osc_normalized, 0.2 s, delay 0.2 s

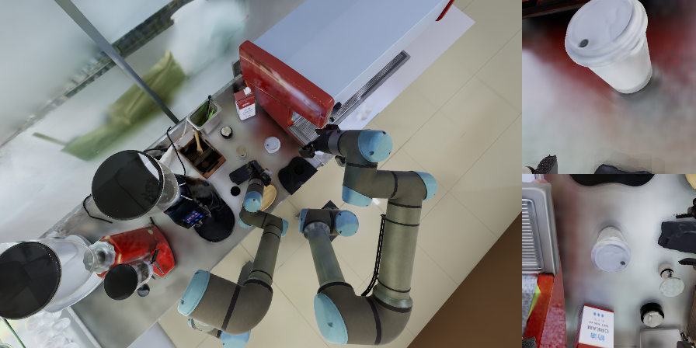R 373 -390 441, 48 -1 -87, -1 100 -1, 87. L 472 -236 102, 41 -52 -75, -91 -18 -38, 86. Camera 297 -80 1177, 13 -12 -98, -67 -74 0

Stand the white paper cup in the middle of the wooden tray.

[0.000, 0.000, 0.000, 0.000, 0.000, 0.000, -1.00, 0.020, -0.107, -0.060, -0.205, 0.096, 0.099, -0.97]
